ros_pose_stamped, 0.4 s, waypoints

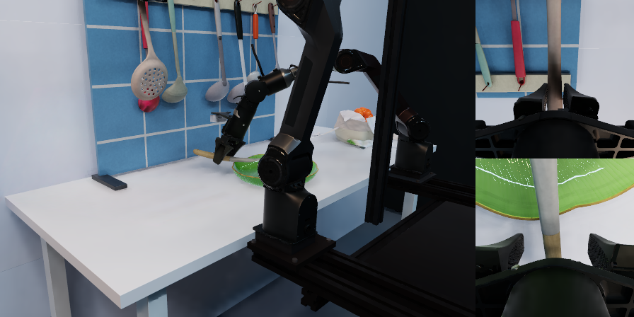R 406 66 50, 32 25 -91, -39 91 11, 77. L 440 302 483, 99 -1 -14, 2 100 0, 23. Camera -402 839 358, 67 -69 -27, -72 -70 1
right_pose: {position: {x: 0.4061, y: 0.0657, z: 0.0497}, orientation: {x: -0.184, y: 0.960, z: 0.095, w: 0.187}}
right_gripper: {position: 0.0774}
left_pose: {position: {x: 0.4400, y: 0.3021, z: 0.4827}, orientation: {x: 0.007, y: 0.754, z: -0.004, w: 0.656}}
left_gripper: {position: 0.0226}

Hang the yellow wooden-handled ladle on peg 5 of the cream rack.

right_pose: {position: {x: 0.4054, y: 0.0650, z: 0.0469}, orientation: {x: -0.180, y: 0.961, z: 0.095, w: 0.187}}
right_gripper: {position: 0.0000}
left_pose: {position: {x: 0.4400, y: 0.3021, z: 0.4827}, orientation: {x: 0.008, y: 0.754, z: -0.004, w: 0.657}}
left_gripper: {position: 0.0003}
